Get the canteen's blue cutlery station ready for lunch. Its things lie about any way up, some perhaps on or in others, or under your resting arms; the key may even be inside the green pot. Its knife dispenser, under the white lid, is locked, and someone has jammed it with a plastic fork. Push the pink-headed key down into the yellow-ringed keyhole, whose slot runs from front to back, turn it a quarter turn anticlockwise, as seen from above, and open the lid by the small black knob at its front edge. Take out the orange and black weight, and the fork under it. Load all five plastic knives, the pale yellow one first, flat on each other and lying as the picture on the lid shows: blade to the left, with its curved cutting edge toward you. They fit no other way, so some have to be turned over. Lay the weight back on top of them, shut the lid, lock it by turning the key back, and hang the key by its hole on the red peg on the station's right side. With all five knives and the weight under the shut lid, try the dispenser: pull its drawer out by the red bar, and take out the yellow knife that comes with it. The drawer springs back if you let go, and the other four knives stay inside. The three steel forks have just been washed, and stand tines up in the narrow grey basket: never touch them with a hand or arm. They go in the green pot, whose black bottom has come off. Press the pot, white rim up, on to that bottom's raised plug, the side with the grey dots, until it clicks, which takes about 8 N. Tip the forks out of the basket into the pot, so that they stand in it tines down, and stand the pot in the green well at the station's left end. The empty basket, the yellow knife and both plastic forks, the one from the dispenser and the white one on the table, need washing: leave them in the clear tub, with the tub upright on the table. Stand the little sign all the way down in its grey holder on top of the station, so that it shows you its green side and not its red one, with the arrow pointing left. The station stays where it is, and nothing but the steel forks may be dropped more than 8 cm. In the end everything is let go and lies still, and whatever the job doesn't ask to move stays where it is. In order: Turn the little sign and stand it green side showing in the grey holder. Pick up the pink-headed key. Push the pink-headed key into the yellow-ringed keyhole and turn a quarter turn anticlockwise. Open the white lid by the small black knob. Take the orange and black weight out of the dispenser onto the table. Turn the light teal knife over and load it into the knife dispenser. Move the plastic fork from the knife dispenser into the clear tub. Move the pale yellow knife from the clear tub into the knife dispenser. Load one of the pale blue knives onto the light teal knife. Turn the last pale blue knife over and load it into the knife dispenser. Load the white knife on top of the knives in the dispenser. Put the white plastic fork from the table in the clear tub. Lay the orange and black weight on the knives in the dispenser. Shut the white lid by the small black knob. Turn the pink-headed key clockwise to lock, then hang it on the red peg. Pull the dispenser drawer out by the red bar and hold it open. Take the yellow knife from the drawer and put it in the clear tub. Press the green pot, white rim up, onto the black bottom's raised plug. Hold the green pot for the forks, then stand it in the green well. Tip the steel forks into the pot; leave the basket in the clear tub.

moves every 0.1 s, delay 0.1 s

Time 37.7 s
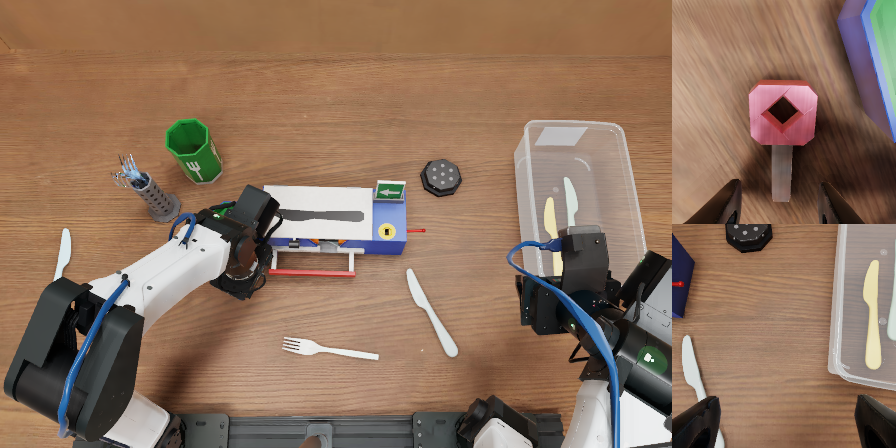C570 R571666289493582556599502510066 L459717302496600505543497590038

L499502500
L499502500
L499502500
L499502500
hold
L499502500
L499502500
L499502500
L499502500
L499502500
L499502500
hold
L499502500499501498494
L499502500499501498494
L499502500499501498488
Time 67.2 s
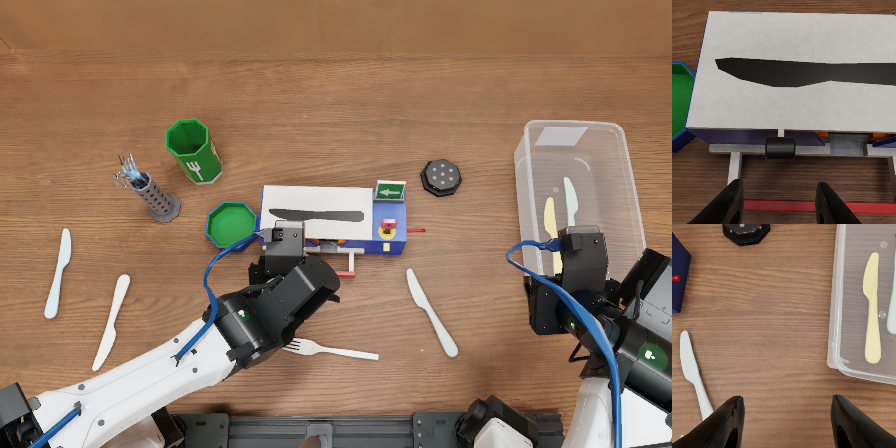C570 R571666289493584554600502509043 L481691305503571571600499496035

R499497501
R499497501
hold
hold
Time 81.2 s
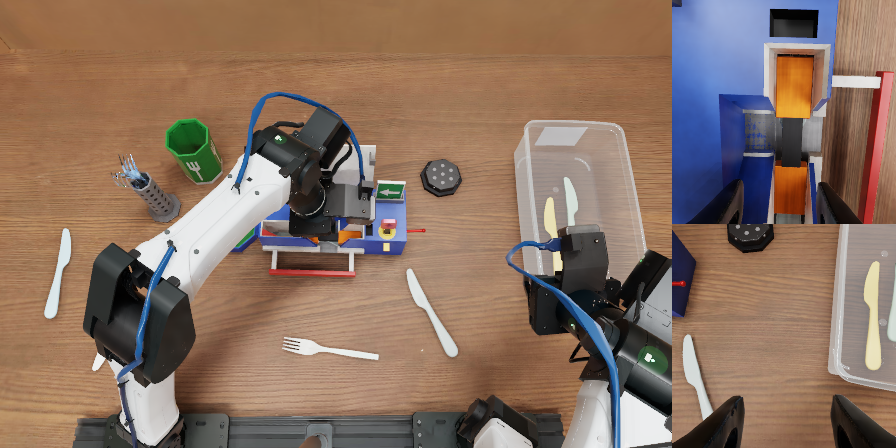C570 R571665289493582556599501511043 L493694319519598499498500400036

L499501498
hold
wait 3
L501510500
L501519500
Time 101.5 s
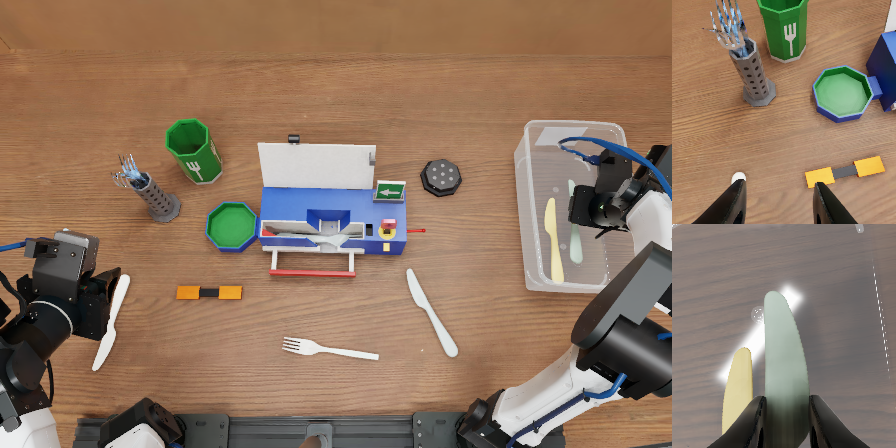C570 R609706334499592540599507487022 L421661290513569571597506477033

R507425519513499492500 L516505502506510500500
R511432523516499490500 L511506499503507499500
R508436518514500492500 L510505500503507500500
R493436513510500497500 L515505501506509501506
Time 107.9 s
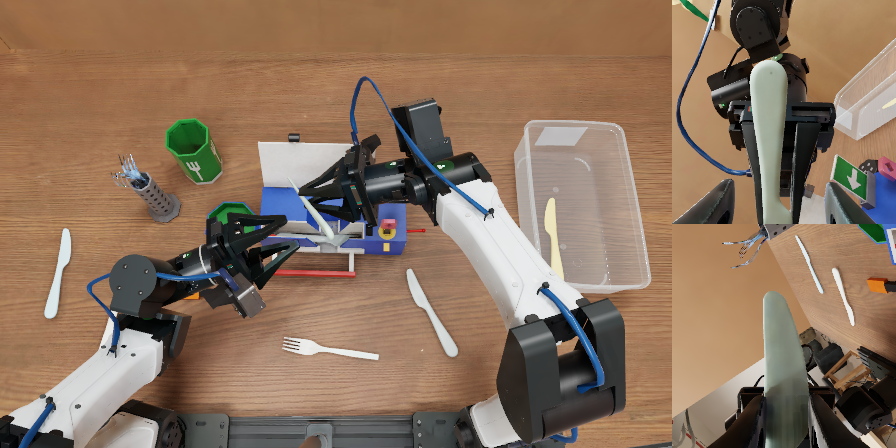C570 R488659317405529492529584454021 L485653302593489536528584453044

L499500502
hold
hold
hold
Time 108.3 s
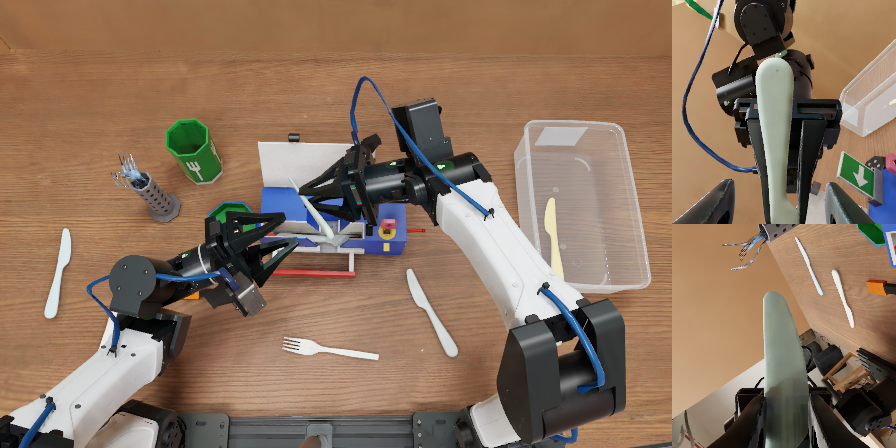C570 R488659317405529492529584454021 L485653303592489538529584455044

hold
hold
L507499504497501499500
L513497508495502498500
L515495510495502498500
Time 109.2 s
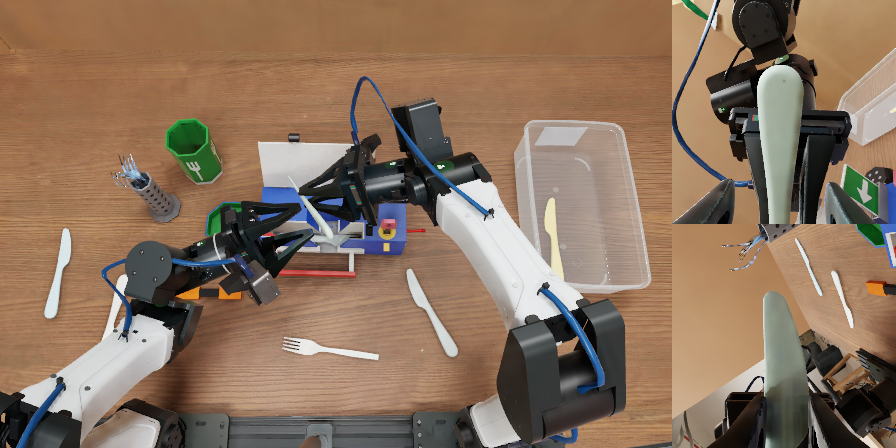C570 R488659317405529492530584454021 L490651306593488536529583452044

L508498506497499499500
L508497506
L508498506
L505499505
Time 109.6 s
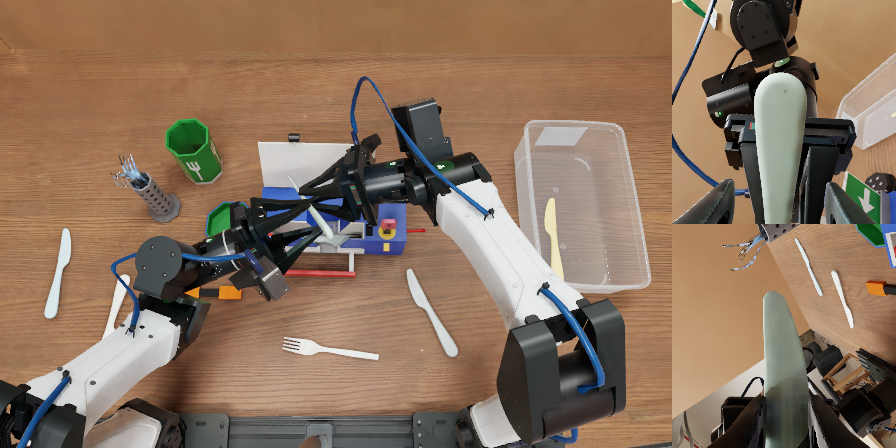C570 R488659317405529492530584454021 L493651307593488536530582451044

L502500503
L500500502
hold
hold
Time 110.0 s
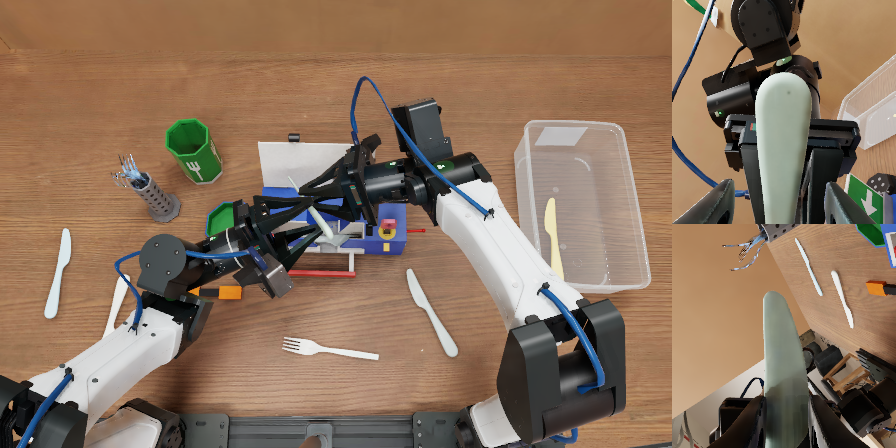C570 R488659317405529492530584454021 L494651308592488537530582451044

L501501501498501500494
L501500501498501500494
L500500501498501500489
L500500500499501500489
L500500499499501500489
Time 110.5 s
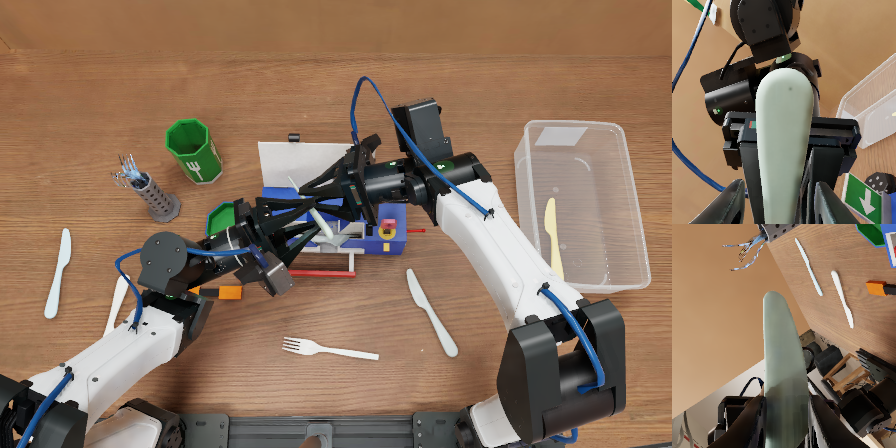C570 R488659317405529492530584454021 L494651308592489537530581450034

L500500499500501500489
L500500499500500500489
L499499500500500500489
L499499500500500500491
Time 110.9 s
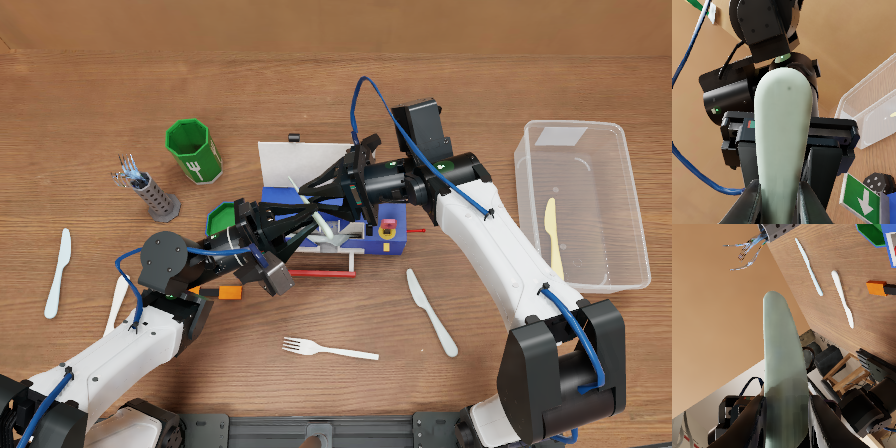C570 R488659317405529492529584455021 L494651308592489537530581449017

L500499499500500500491
L500499499500500500494
L500499500500500500504
hold
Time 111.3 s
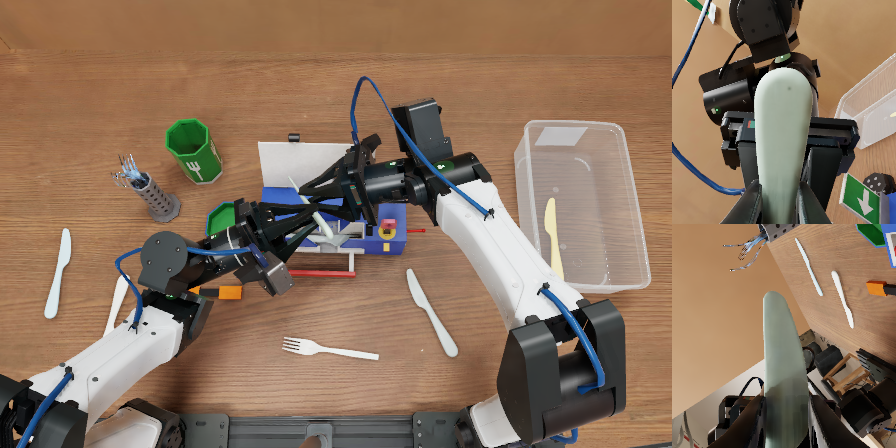C570 R488659317405529492529584455021 L494651308592489537530581449017

hold
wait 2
R500500500500500500518
R500500500500500500518
R500500500500500500511
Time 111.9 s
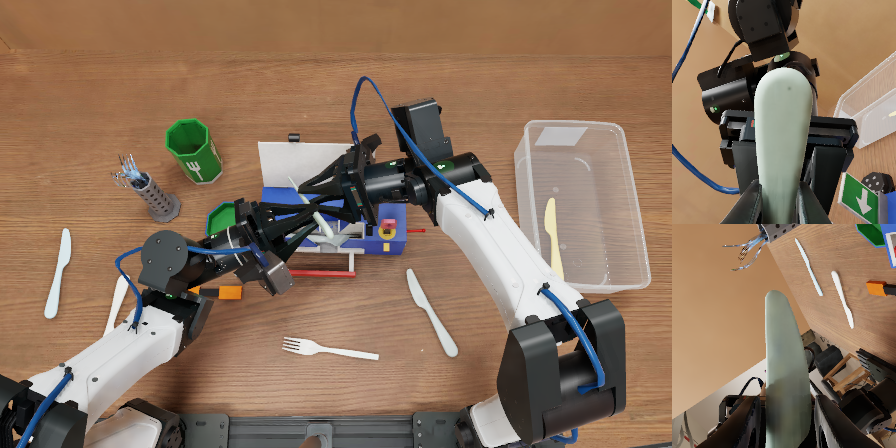C570 R488659317405529492529584454033 L494651308592490537530580448017

L500498499
hold
L499498499
R514496501
R529491502
R534489505507497499500 L488501497495495499500
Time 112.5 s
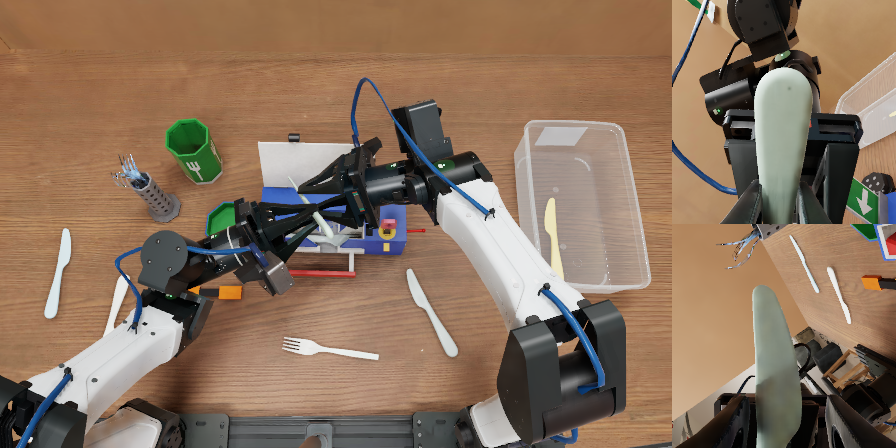C570 R489659315405531491531581450038 L494651308592489537530581449017

R532491511516495498500 L477504495489489498500
R517504511522490495500 L467508494484484498500
R507517511524488491500 L462514496480481498500
R502524510525487488500 L461516499480480498500
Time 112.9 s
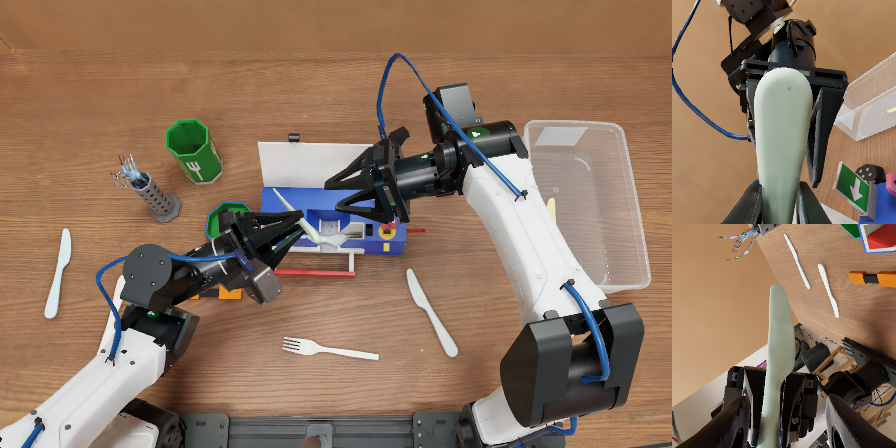C570 R498654316407535489536584459038 L488650305589493545535575443017

R502525509524487486500 L461516499480480497500
R500526506522486485500 L461518499480480497500
R500527506520486484500 L461519499479480497500
R501528506519485484500 L461519499479480498500
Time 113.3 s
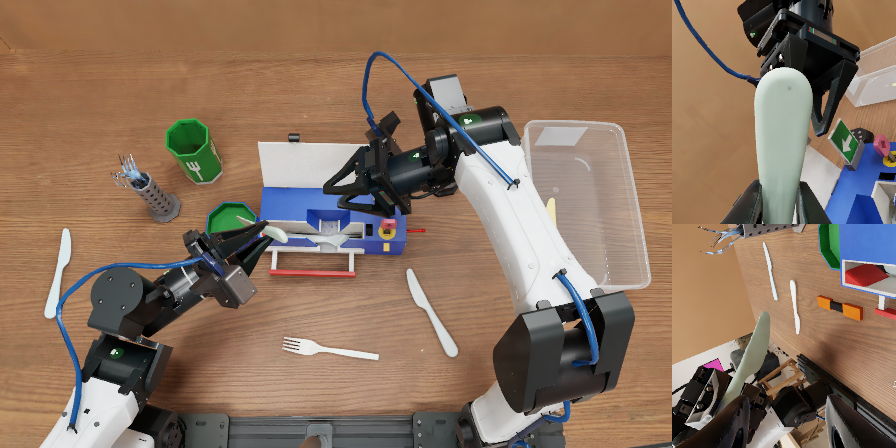C570 R498657317413548488550586486038 L476652302579503562548561437017

R502528506518485484500 L461518499480480498500
R502528506518484484500 L461512500482481498500
R502528505517483484500 L462505500484481497500
R502528505517482484500 L463500499485481497500
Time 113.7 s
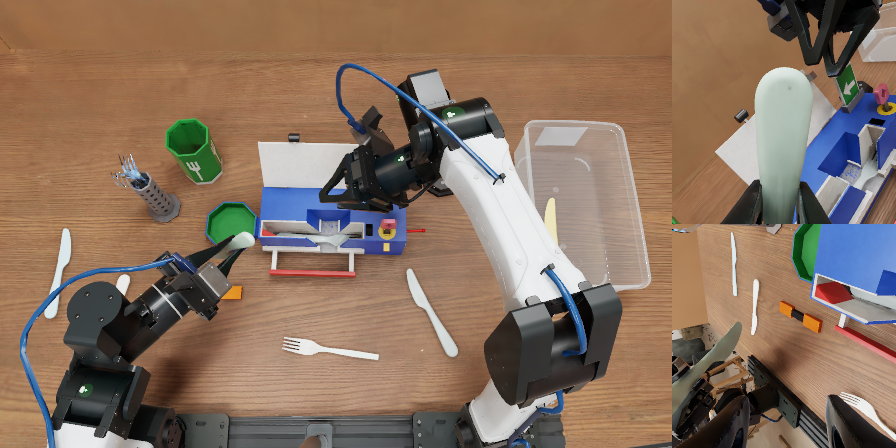C570 R497661317423562487561578512038 L464659300565519574562544435017

R503528506516482484500 L463501498485482498500
R504528506515482484500 L462502498485482498500
R504527505514481484500 L463502498485483498500
R504527505514480484496 L465502496485483498500
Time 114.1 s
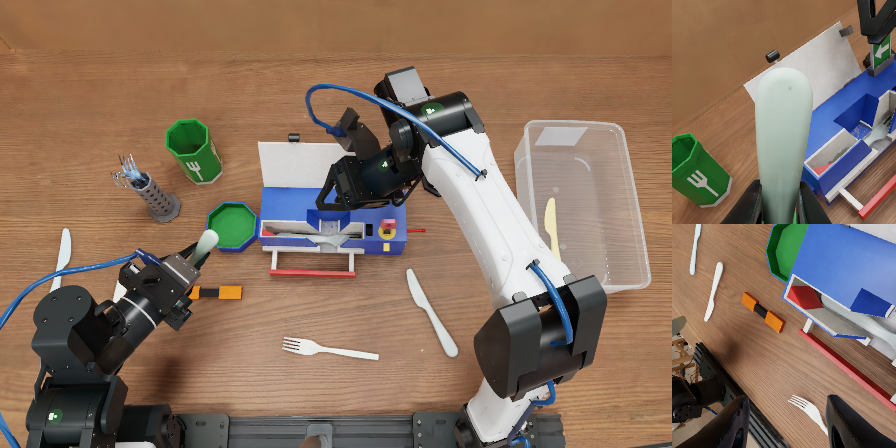C570 R496666317434574486566565537038 L451661297549534580575530441017

R503527505513480484500 L465502496485484499500
R504526505513479484500 L465504496485484499500
R504526505512479484500 L464506497484485499500
R505526505512479484500 L465508496483485499500
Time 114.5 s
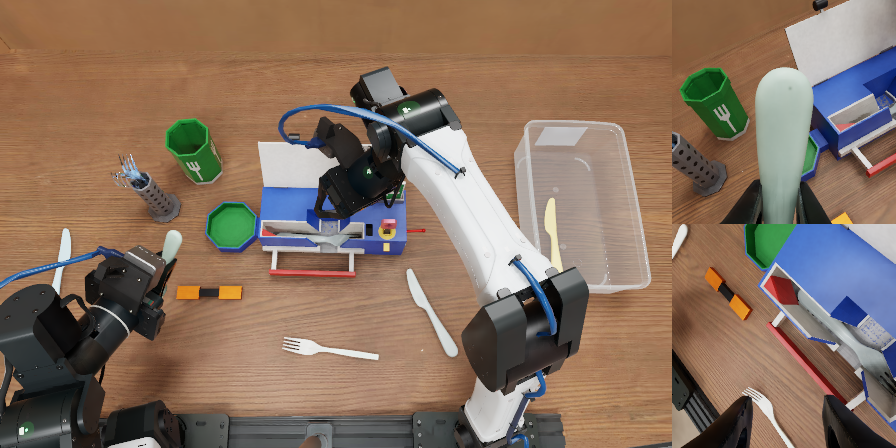C570 R495669317448584487563549560035 L440662294534548581587517454017

R505526505511479484500 L465507496484486500500
R505526504510478484500 L465506496484487501500
R505526505509478484500 L463507495484486501500
R505526505509477484500 L463507495483486502500
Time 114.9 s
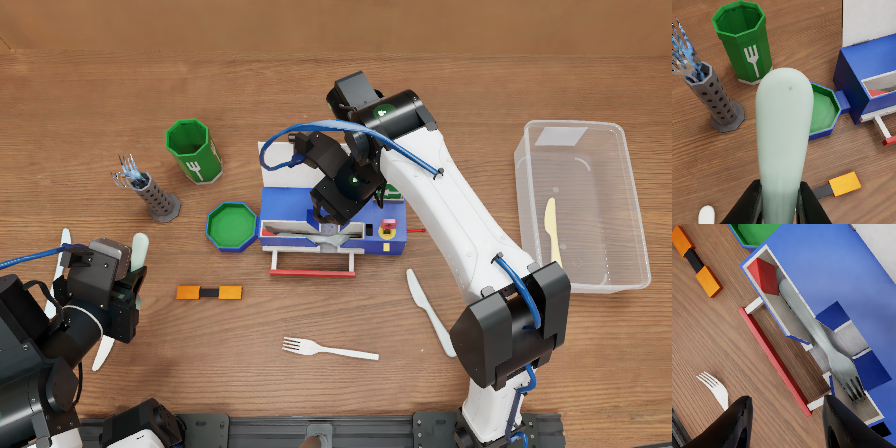C570 R494673317461591489553532578035 L429664291521563575595505469017

R506525505509477483500 L463508494483486502500
R506524504508477483500 L462508493482486502500
R506524504507477483500 L462509492482486501500
R506521505505484487500 L472507495488491502500
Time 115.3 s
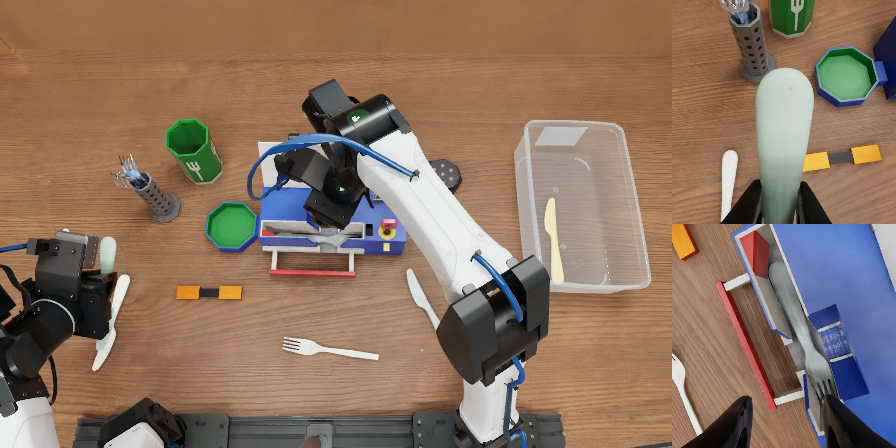C570 R494677317475597492536517592035 L418666289510577563599498485017

R507521505504483487500 L483505498494496502500
R506521505505482486500 L492504499497499502500
R505525504505479484500 L496502499
R504527503505479484500 L497502499
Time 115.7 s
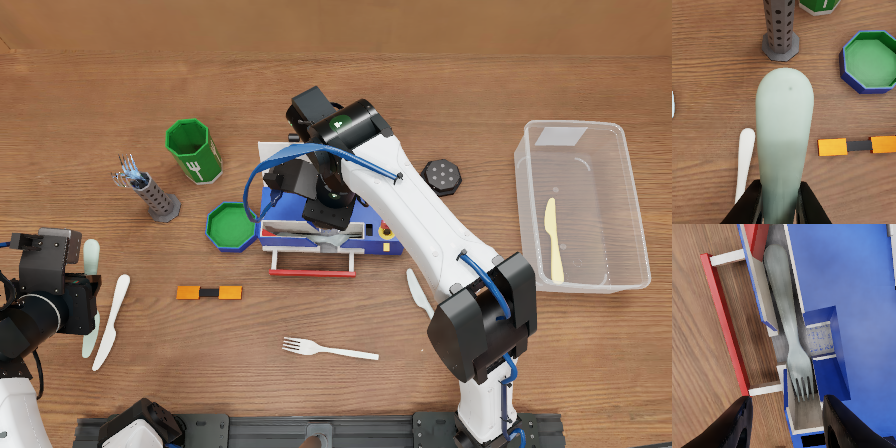C570 R494680317486599496520507598035 L413667288506581558600498492017

R506528505503485487500 L497502500
R507529505501491490500 L498502500
R509530502498495491500 L498502500
R509532498496497491500 L498502500
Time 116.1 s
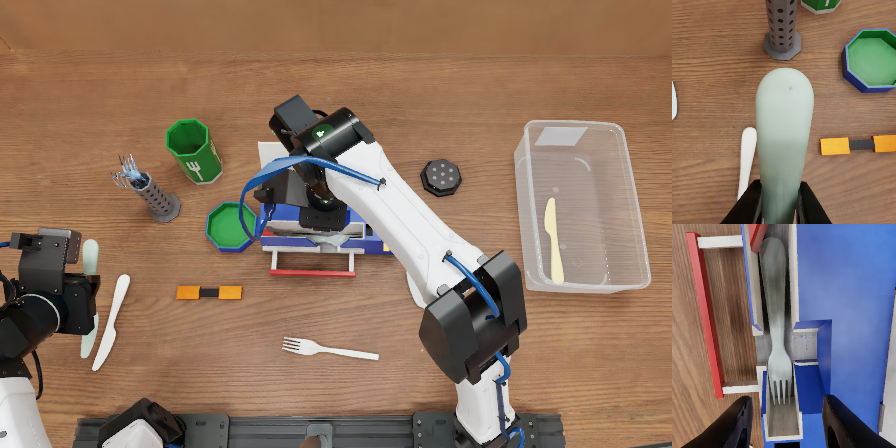C570 R493682319493600502505498600035 L413667288506581558600499492017

R508532497496498492500
R508532496496499493500
R508532496495499493500
R508528495495499493500
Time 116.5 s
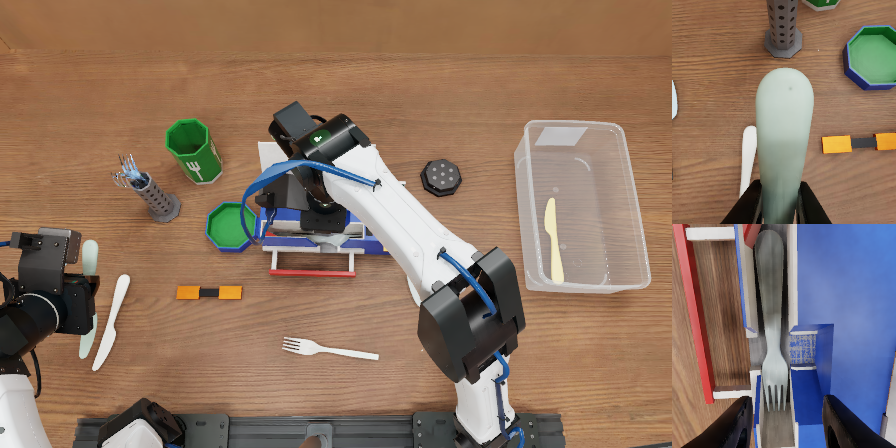C570 R493686319495600503503497600035 L412668288506582557600499492017

R508525496495499493500
R508524496495499493500
R508523496495500494500
R507523496495500494500
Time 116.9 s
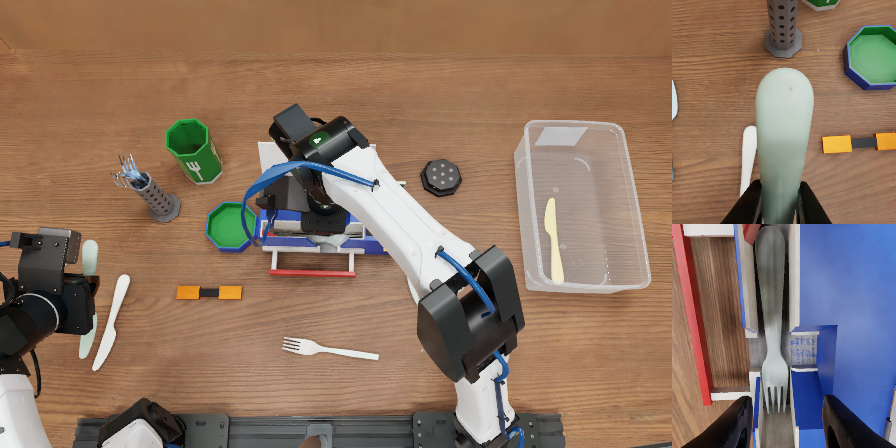C570 R493687319495600503503497600035 L412668288506582557600499492017

R507522496495500494500
R506519496496500495500
R505511498498500497500
R502503499
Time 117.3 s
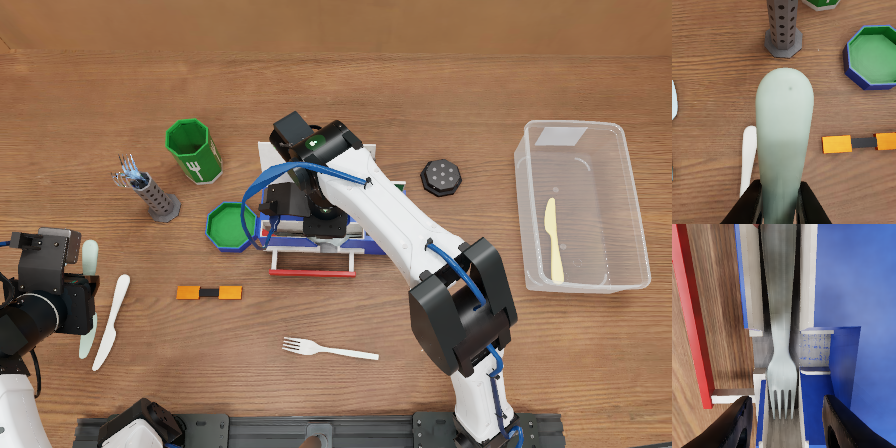C570 R494692318500600499503501600035 L412668288506582557600499492017

hold
hold
hold
R500513500
R501523499
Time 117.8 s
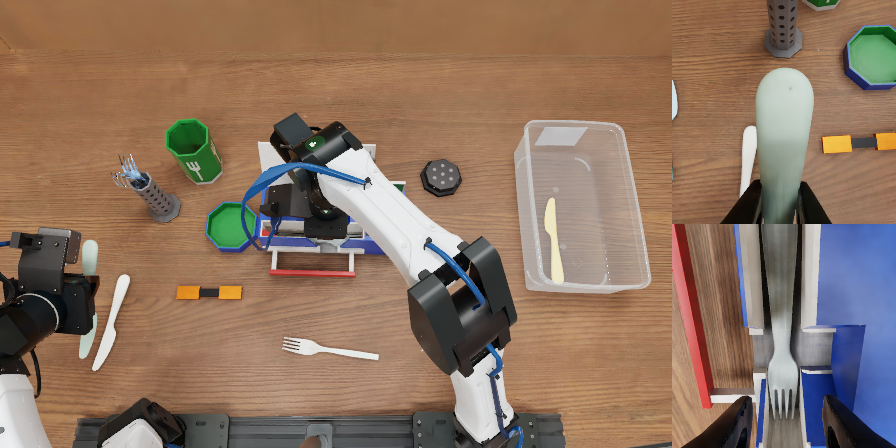C570 R494693318500600499502501600035 L412668288506582557600499492017

R502521497
R503519496
R501517499
R502518498
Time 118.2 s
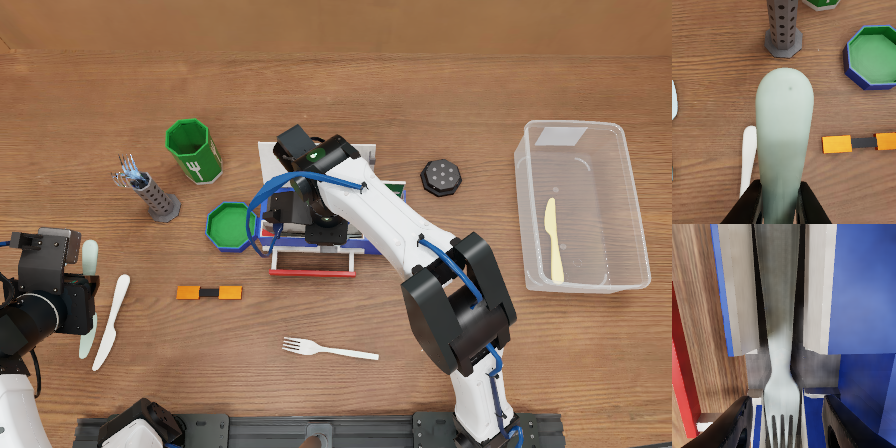C570 R495700318500600499502501600035 L412668288506582557600499492017

R501515498
R502513498
R501511499
R501511499
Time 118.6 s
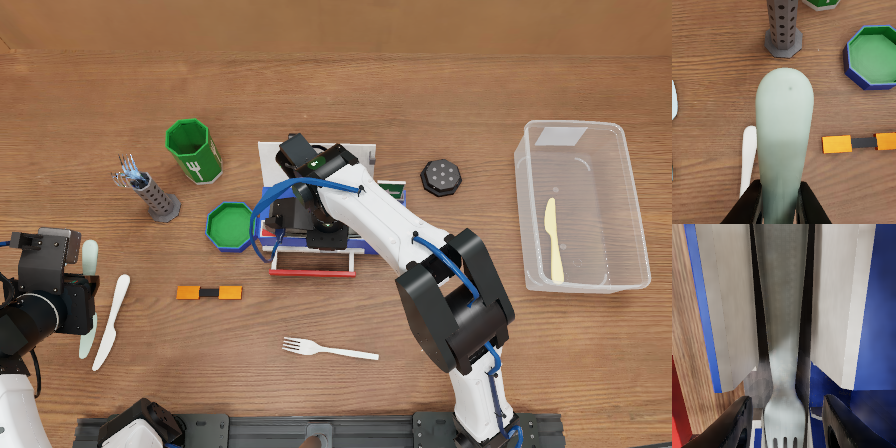C570 R495705318500600499502501600035 L412668288506582557600499492017

R501511499
R501511499
R501509499
R501505499
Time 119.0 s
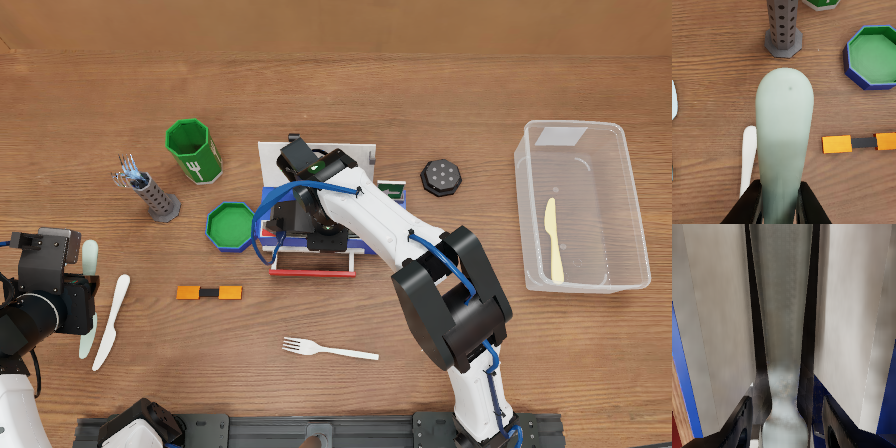C570 R495708318500600499502501600035 L412668288506582557600499492017

R501503499
hold
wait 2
R500501500499499499495
R500501500500499499495
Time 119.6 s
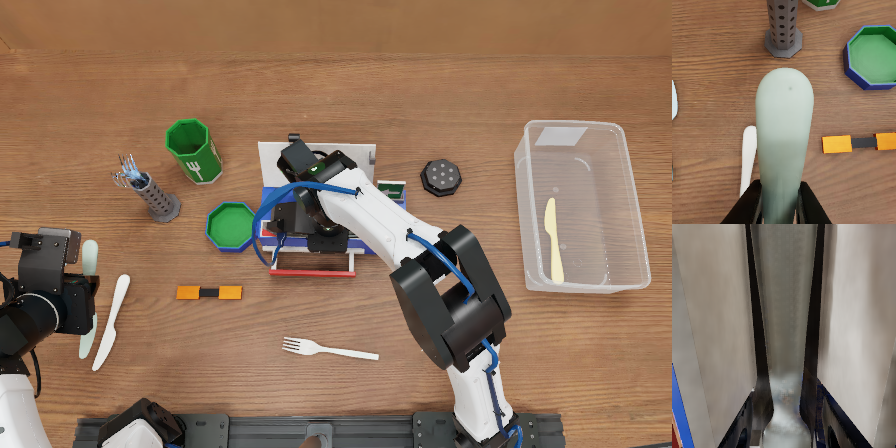C570 R495709317500600499502501600034 L412668288506582557600499492017

R500500501500500500492
R500499501500500500492
R499499501500500500492
R500500501500500500492
